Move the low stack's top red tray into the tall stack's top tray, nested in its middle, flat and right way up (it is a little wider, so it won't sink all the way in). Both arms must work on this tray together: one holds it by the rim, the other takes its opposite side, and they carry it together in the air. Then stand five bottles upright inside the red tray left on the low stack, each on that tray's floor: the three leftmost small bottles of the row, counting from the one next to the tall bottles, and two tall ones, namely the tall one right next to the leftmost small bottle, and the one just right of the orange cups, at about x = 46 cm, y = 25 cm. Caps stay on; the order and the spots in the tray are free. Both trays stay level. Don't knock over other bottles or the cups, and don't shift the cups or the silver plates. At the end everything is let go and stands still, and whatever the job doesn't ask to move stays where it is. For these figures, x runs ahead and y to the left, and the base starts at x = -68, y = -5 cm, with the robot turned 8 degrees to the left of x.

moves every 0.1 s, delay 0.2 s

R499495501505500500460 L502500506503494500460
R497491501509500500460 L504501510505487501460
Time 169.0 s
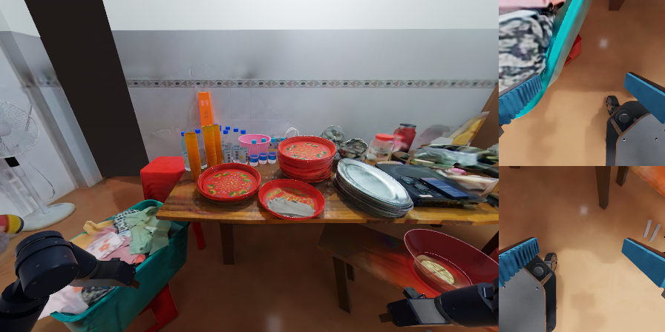C526 R605649311497595530600502502092e638628258 L396649333502596528600498499091e374629275 E500526

R498494500506500500461e515493492 L503502508504489501461
R498494500506500500479e519491491 L502500502504489501479e500500501
R499491500509499499493 L502497499505484502493e503500503
R498489500508499500500 L501495496504483503500
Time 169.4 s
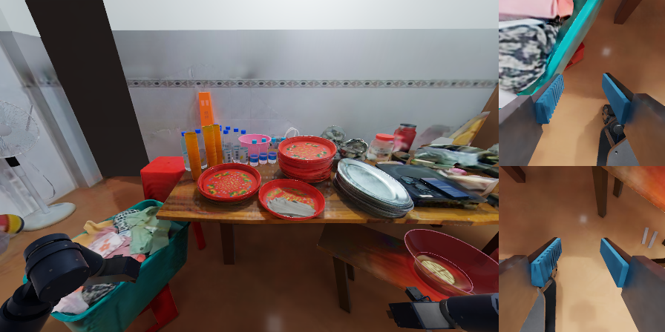C526 R604645312498591541600502502038e633630256 L398649336496594535599498517038e377630275 E500526

R494490498506501502500e400526487 L501494492504483502500
R488491498505500503500 L501493490504484502500
R494488499504501501500 L500491488503485503500
R496491499e497486474 L500494491502489502500
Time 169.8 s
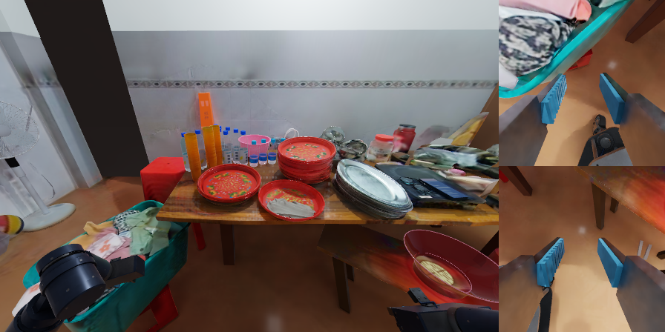C526 R602641313497585552600500506037e610639251 L398647334483591539591499541037e381630274 E500526

R497490499502499501500e502485478 L500494491502491502500
R496488499503499500500e505481468 L499493490503489503500e505487484
R496487498502499500500e504479469 L499491490503490503500
R496488498502499501500 L500492489503491503500
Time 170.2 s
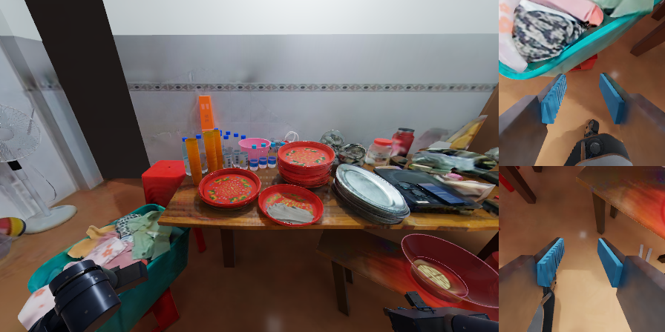C526 R600643312497583556600500505037e605640240 L397650329474588540583500556037e384634269 E500526

R495487499 L500492489503492503500
R495488499501499500500 L500493489502493502500e517495483
R496488499 L500493490502493503500e521496480
R496488499500498500500 L501492489503493503500
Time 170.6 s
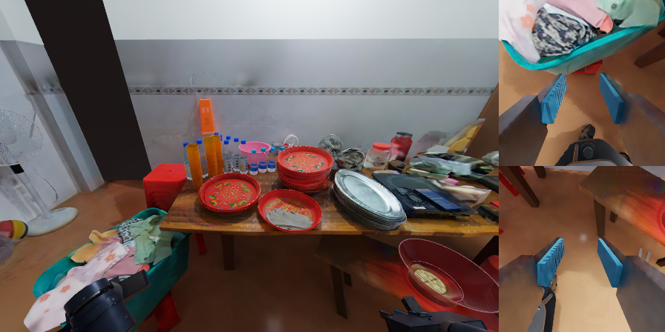C526 R605644314495581558600500508037e615639234 L405653324465585540575500566037e396635262 E500526

R495488499 L500492490503494503500
R495488499501499500500 L500493490502494503500e517494480
R494487499 L500492490503494503500e521494476
R495488499500499501500 L500492489503494503500
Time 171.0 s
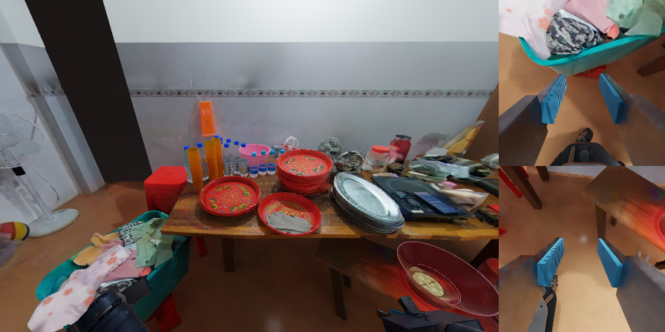C526 R598648315494580559599499510037e609643233 L400659321458582540569500573037e396642256 E500526

R496488500 L500493489502495503500
R496487499500498500500 L500493490502496503500e514491478
R495488500 L500493491502497503500e518492474
R495488500 L501493489503496503500
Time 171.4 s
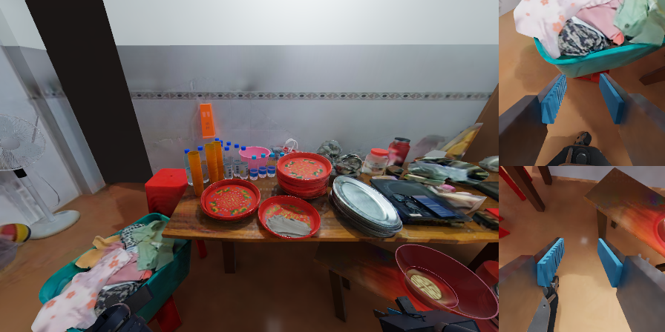C526 R600646310494580560599500511037e613642227 L405660315452578540564500577037e406643246 E500526

R494487500500499501500 L500493489503496504500
R495488499501498501500 L500493491502497504500e513488477
R495488499 L500493491502498504500e517487473
R495487499500499500500e497488502 L500493489502497503500
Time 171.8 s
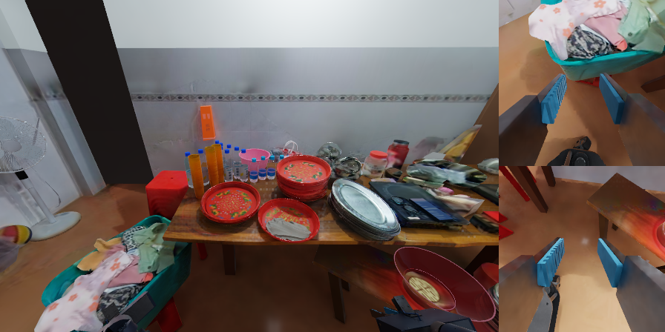C526 R593646316491579561599500514037e608642233 L401661316446574541560499580037e407644243 E500526

R495488500 L500494490502497503500
R495488500500498500500 L500493491502498504500e511487478
R494488500 L500493490502499504500e513486474
R495488499500499500500 L500493490502499503500
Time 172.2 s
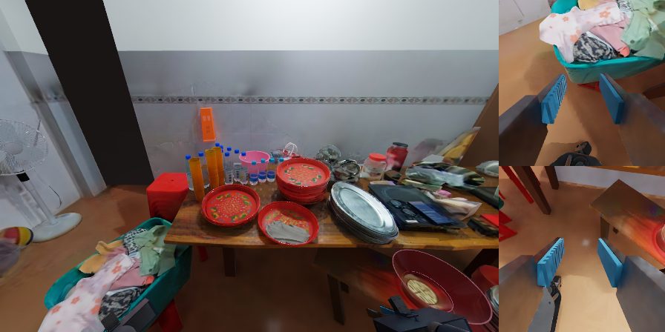C526 R591645312491579561599500516037e607641229 L401662309441569541557499582037e410643231 E500526

R495488499500499501500 L501493491502499503500
R494488499500498501500 L500493490502499504500
R494488500 L500493491502500504500e504485480
R495488500500499500500 L500493491502500504500e506485479
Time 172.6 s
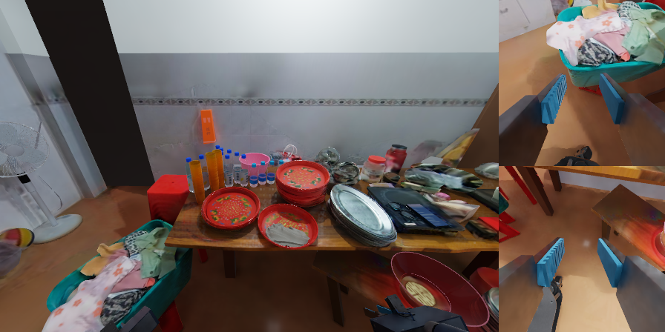C526 R587646315489578561598500518037e606643232 L400665307436565542554499584037e412644226 E500526

R494488499500499500500 L500493490502500504500
R494488499500498500500 L501493491502500503500
R495488500 L501493491502500503500
R495488500500499501500 L500493491502501503500e503484481
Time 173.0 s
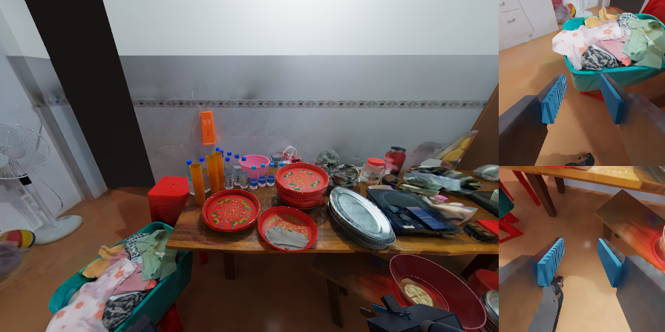C526 R585645315488578561598499520037e605642232 L400666305433560544555499583037e412642220 E500526

R495488499501498501500e499488497 L500493491501501503500e504483480
R494488499 L501493490501501503500
R494488499500499500500e495490504 L501492491502501503500
R494488500 L501493491502501503500
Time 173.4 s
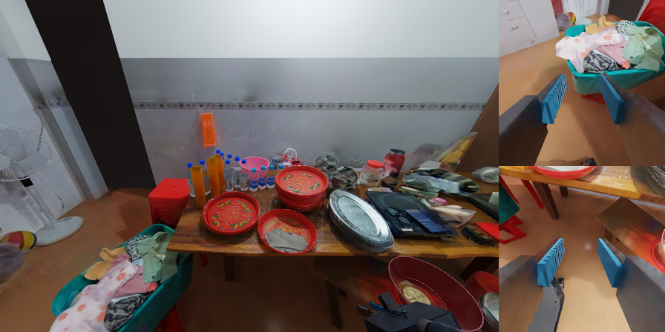C526 R583643313485577562597500524037e607641230 L402667297431556546555500583037e414641210 E500526

R494488500500498501500 L500493491501502502500e502485483
R494488500 L500491491501502502500e503483480
R494489499500499500500 L501492490501502502500
R495488500500498500500 L501492491501502502500
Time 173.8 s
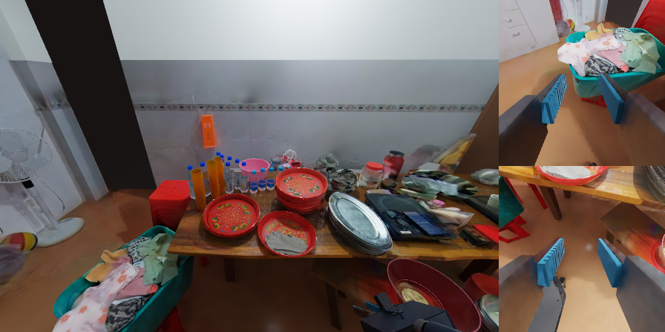C526 R581645313484577562597500526037e606644232 L402670294430552549557500582037e413642205 E500526

R495488501 L501491491501503502500
R494488500500499500500 L501491491501503502500e499483483
R494488500501498500500e511487501 L501493490501503501500e500480480
R494488501e495492508 L502491489500504501500
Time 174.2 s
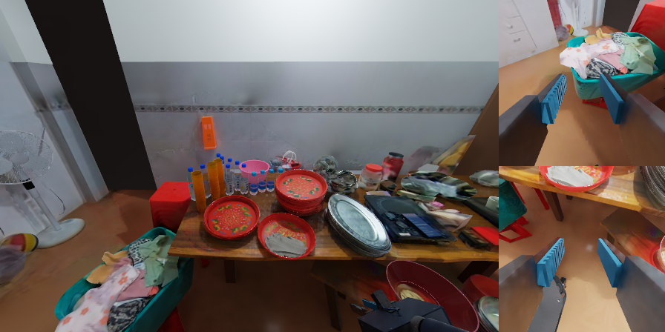C527 R576644318482576562596500528037e603645238 L401671296431549553561500579037e409641205 E500526

R495489501500499501500 L502491490500503501500
R494489501500499501500 L502492490501503501500
R494488501500498500500 L503491490501504500500e498484479
R495488502 L503492490500504500500e501483477
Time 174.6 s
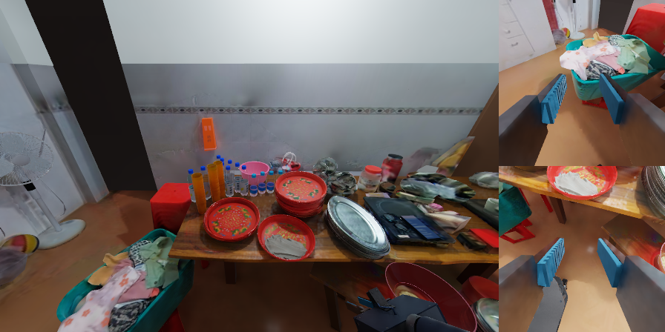C526 R576640316481576562596499530037e603642238 L404668289432547556564500577037e410636195 E500526

R495489502500499501500 L503491489499504500500
R494489503500498501500 L503492489500505500500
R495490503 L503492489500505500500
R495490504 L504492490499504500500e502484477
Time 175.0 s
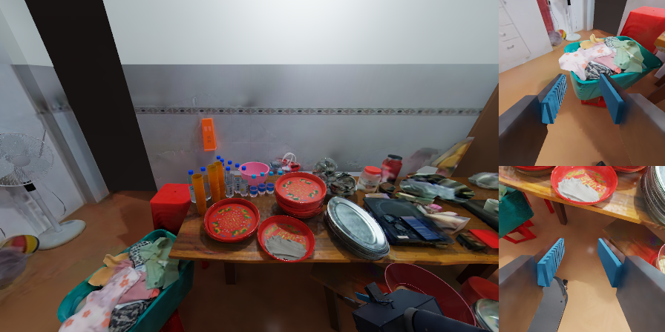C526 R569642318480575562595499532037e595647246 L400671287436547561569500572037e404638189 E500526

R495490505 L504492489499504500500e505481474
R496491505500499500500e511494524 L504493488499505499500
R496492507e518493525 L504492489499505499500
R498493508 L504492489499505499500e499481478
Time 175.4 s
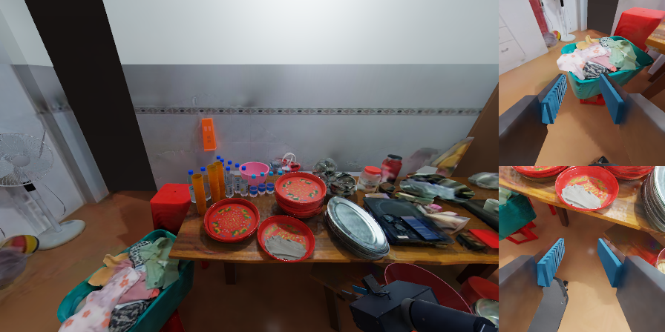C526 R566637321479575563595500532037e593645255 L401667283440548564573500568037e403632181 E500526

R498493508 L504493490499505499500e503477476
R497493508e511492520 L504492488499505500500
R497493509e517491521 L505492488499505500500
R499494509500499500500 L505492490499505499500e499479481
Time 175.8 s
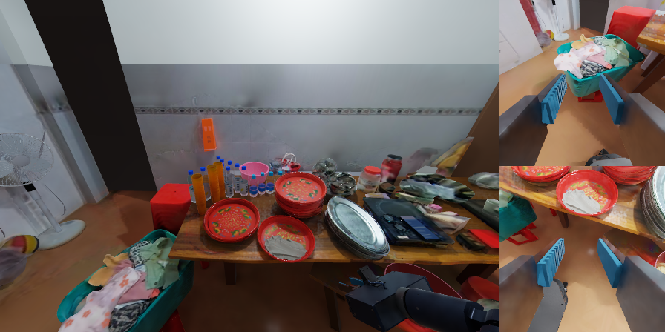C526 R565634324479575563595500532037e597642264 L403663279445549568578500563037e401625174 E500526

R499496504 L503496494e504483485
Re503498505 L502500496
Re504499503 L501500498
hold
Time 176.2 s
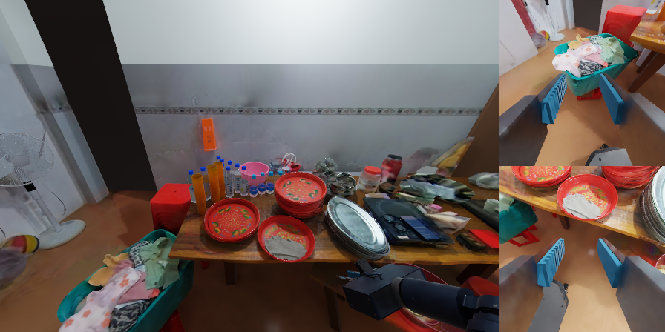C526 R565632327478575563594500533037e600640269 L404661276449550570581500559037e400620169 E500526

hold
E534632
E534632
E513587
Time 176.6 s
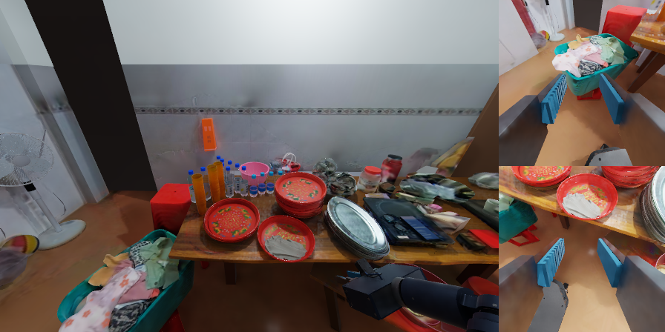C526 R565633327478575563594499533037e601639269 L404661276449550570581500559037e400620169 E502533

E501524
hold
hold
B504502497
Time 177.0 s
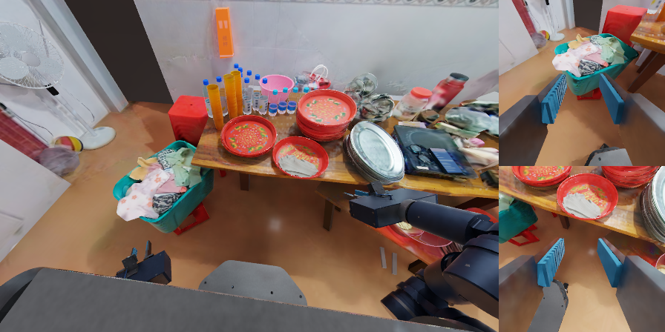C553 R579619315486575565597500522037e608626253 L413648283458550575587500549037e396606178 E507553

B509504492
B513507490
B516508487
B517509486
B518510485
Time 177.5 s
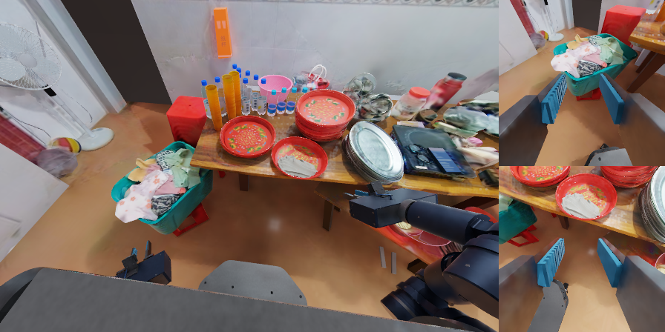C553 R579619315486575565598500522037e608626254 L413648285458550576587500549037e396606179 E507553

B518510484
B518510484
B518510484
B518509485
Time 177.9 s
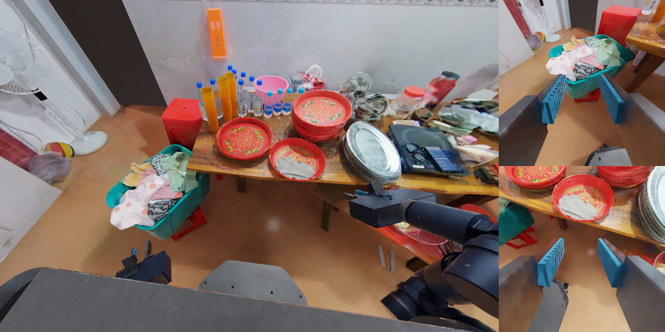C553 R578621313486575565598500521037e607628251 L412650283458550576588500548037e395609177 E507553

B518509485
B518509485
B518510485
B518510484
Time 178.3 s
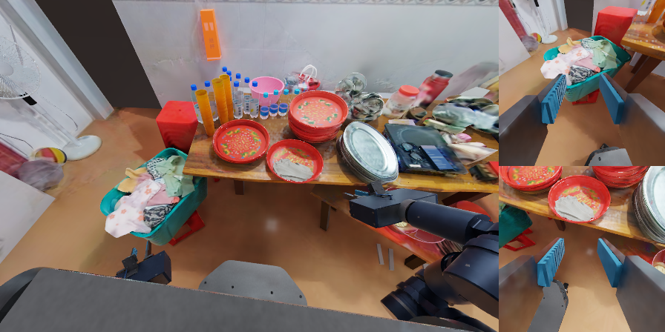C552 R580619316486575565598500521037e608626254 L414648286458550576588500548037e396606181 E507553

B518510484
B518510485
B517510485
B517510485
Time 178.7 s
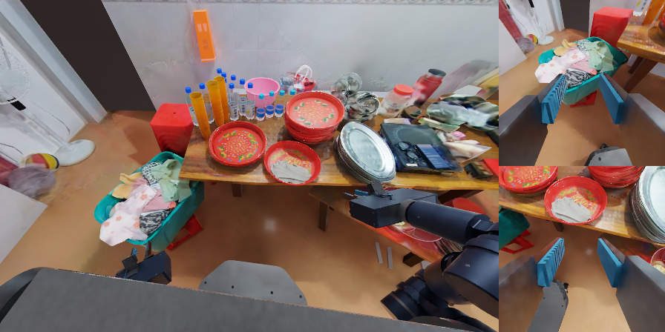C552 R576619311487575565598500521037e604626249 L410648281459550576588500548037e391606176 E507553

B517509484
B518509484
B518509484
B518510484
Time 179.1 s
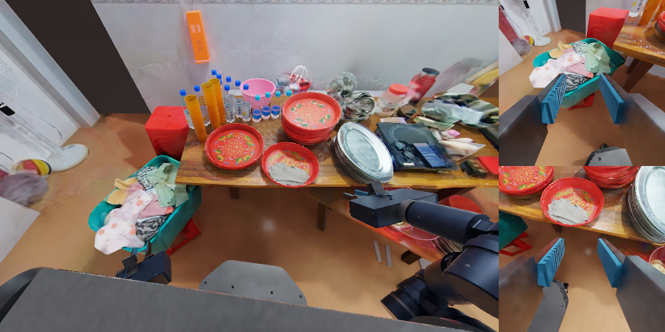C553 R580621314486575565597500522037e609628252 L414650282458550575587500549037e397608177 E507553

B518510485
B518510485
B518510485
B518510485
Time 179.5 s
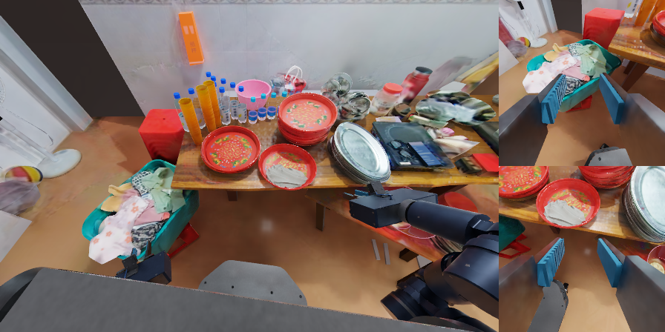C553 R585624313486575565598500522037e613631252 L419653283458550576587500548037e401611177 E507553

B518510484
B517510484
B517510484
B517509484
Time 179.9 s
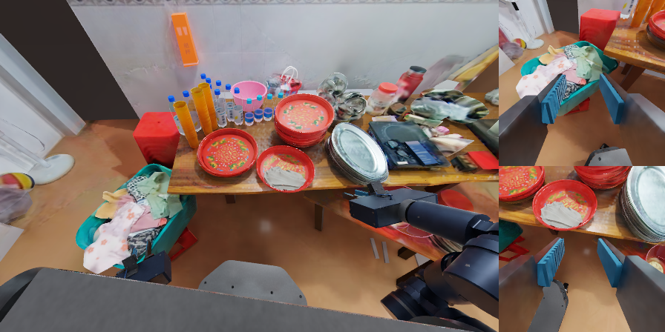C552 R579619315486575565598500522037e607626253 L413648285458550576588500548037e395606179 E507553

B518509485
B518509485
B518510485
B518510484
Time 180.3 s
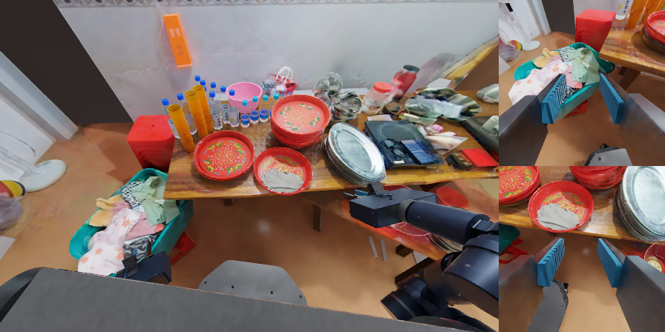C552 R579618317485575565597500523037e608625256 L413647285457550575587500549037e397605179 E507553

B518510484
B518510484
B517510485
B517510485
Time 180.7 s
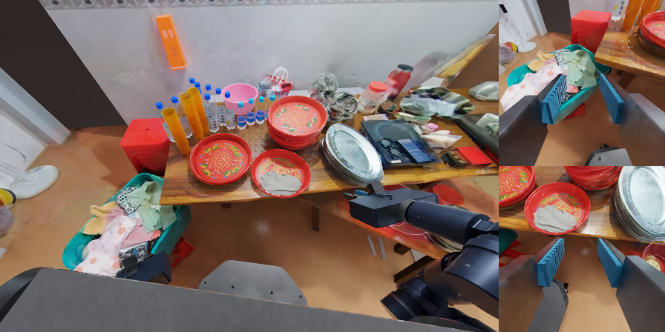C553 R578620315486575565598500522037e606626254 L412648284458550576587500549037e394607179 E507553

B517510485
B517510484
B518510484
B518510484
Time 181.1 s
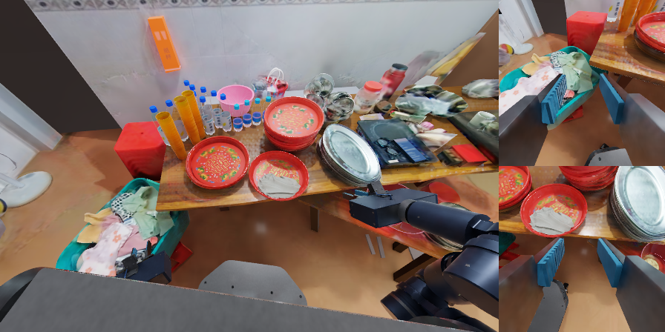C553 R579616313486575565598500522037e608623252 L413645283458550576587500548037e396604177 E507553

B518509485
B518509485
B517509485
B517510484
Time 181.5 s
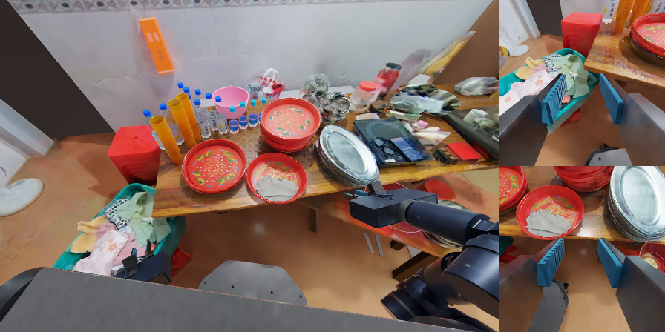C552 R580619318486575565598500521037e609626256 L414648288458550576588500548037e396606182 E507553

B517510484
B518510484
B518510484
B518510485
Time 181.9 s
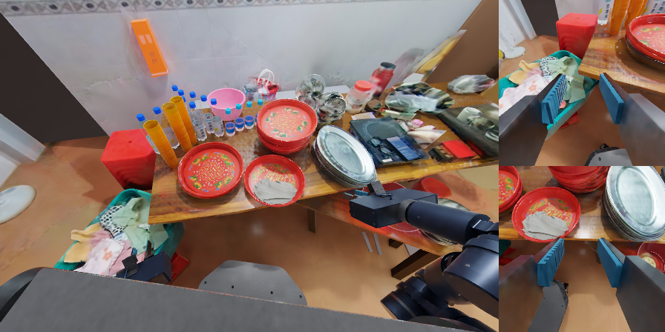C552 R578620310487575565598500521037e606626248 L412649282459550576588500547037e393607176 E507553

B517510485
B517510485
B517510484
B517510484
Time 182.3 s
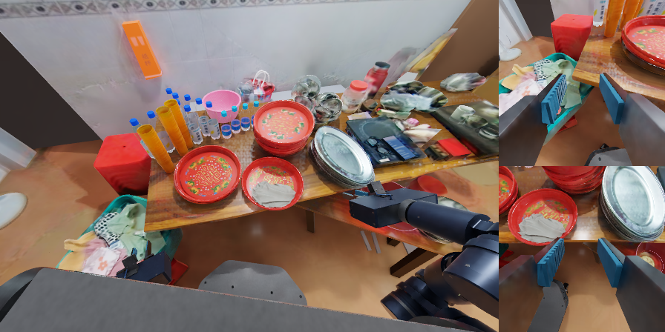C552 R580622316486575565598500522037e609629255 L414651285458550576587500549037e397609180 E507553

B518510484
B518510485
B518510485
B517510485
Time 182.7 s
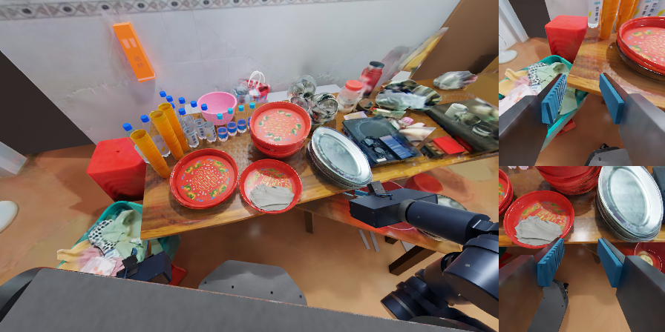C552 R581620315486575565598500522037e610626253 L415648284458550576587500549037e398607179 E507553

B517510484
B517509484
B517509484
B517509484
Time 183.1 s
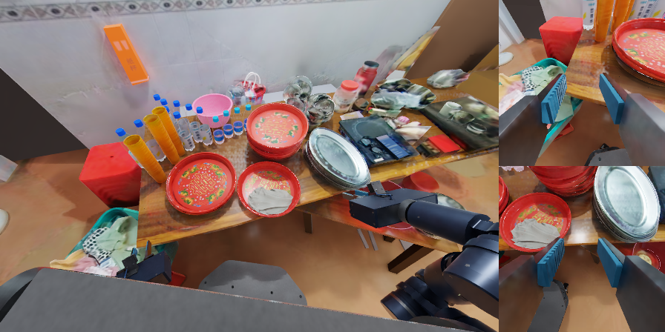C552 R576619318486575565598500522037e605626257 L410648287458550576587500549037e393606181 E507553

B517510485
B517510485
B518510485
B518510485
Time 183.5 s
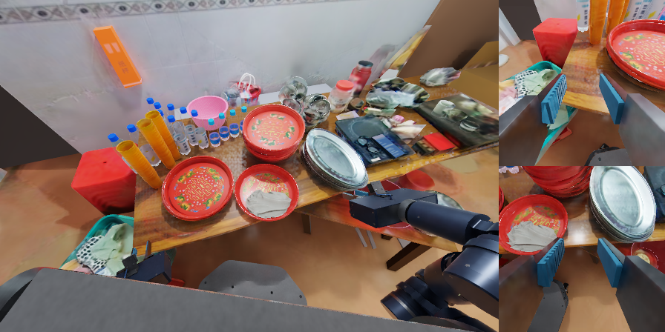C552 R580620314486575565598500522037e608626252 L414648284458550576588500548037e396607178 E507553

B518510484
B517510484
B517510484
B517510484
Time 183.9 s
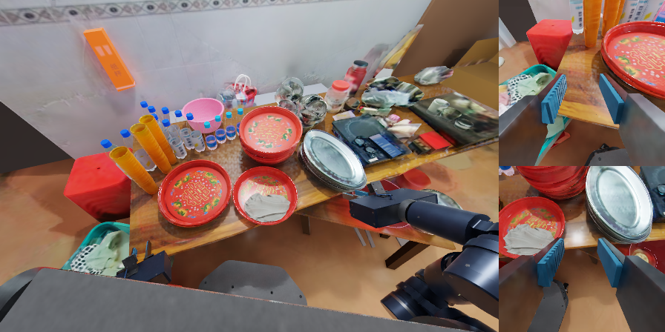C553 R579617312486575565597500522037e608624251 L413646281458550576587500549037e397604175 E507553

B517510485
B517509485
B517509485
B518509485
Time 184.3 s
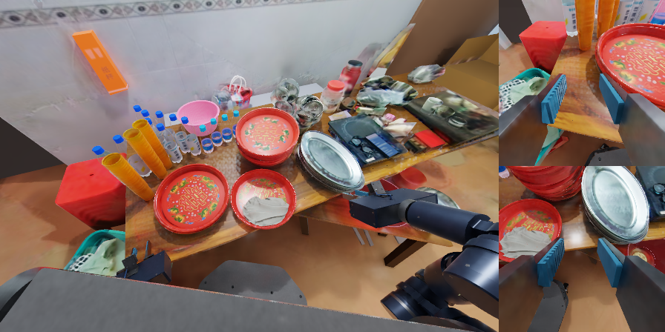C552 R583619316486575565597500522037e612626255 L417648285458550576587500549037e400607179 E507553

B518509484
B518509484
B518509484
B518508485
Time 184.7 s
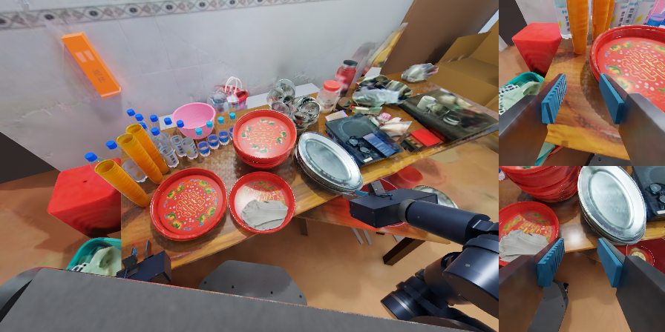C553 R582620314485575564597500524037e612626253 L416648280457550575586500550036e401607174 E507553

B518508485
B514506489
B509503493
B505501496
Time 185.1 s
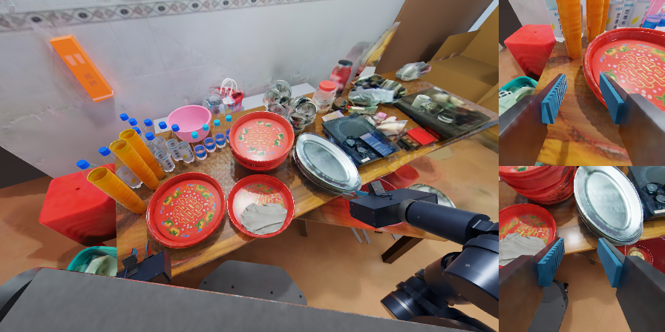C552 R580618310486575565598500522037e609624248 L415646280458550576587500549036e398605173 E507553

hold
hold
hold
hold
